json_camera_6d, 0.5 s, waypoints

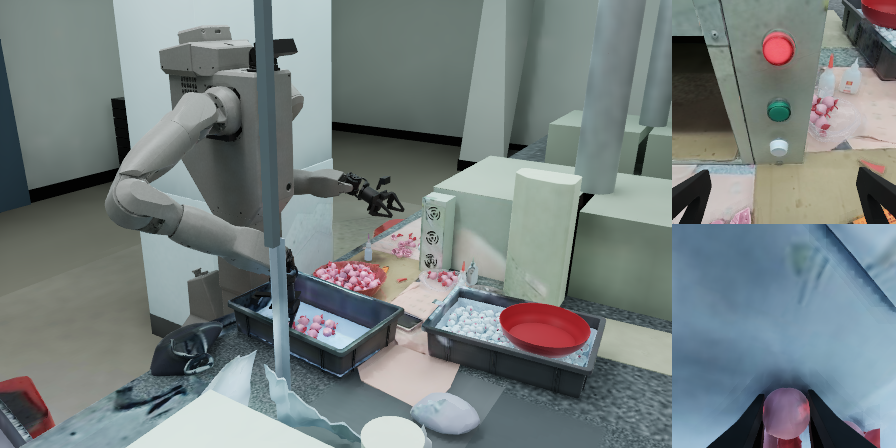R -140 300 1746, 7 93 36, 24 -37 90, 26. L 222 -45 2202, 77 52 -38, -57 27 -78, 89. Camera 909, 0 -94 -34
{"right": {"position": [-0.140, 0.300, 1.746], "rotation": [-0.969, -0.020, 0.246, 0.236, -0.371, 0.898], "gripper": 0.026}, "left": {"position": [0.222, -0.045, 2.202], "rotation": [0.299, -0.812, -0.501, -0.570, 0.269, -0.776], "gripper": 0.089}}

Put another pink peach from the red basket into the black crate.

{"right": {"position": [-0.120, 0.281, 1.697], "rotation": [-0.841, -0.131, 0.526, 0.541, -0.255, 0.802], "gripper": 0.020}, "left": {"position": [0.222, -0.045, 2.202], "rotation": [0.301, -0.810, -0.504, -0.571, 0.270, -0.775], "gripper": 0.089}}
